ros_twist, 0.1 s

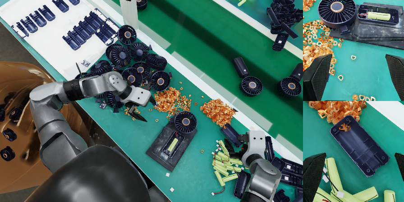R 387 -177 48, 45 45 -77, 67 -74 -4, 81. L 235 112 100, 20 -74 -65, -96 -27 2, 64. Camera 117 -10 708, 23 23 -95, 70 -72 0

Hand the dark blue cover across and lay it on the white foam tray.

right_twist: {linear: {x: 0.000, y: 0.000, z: 0.000}, angular: {x: 0.00, y: 0.00, z: 0.00}}
right_gripper: {position: 0.082}
left_twist: {linear: {x: 0.000, y: 0.000, z: 0.000}, angular: {x: 0.00, y: 0.00, z: 0.00}}
left_gripper: {position: 0.066}
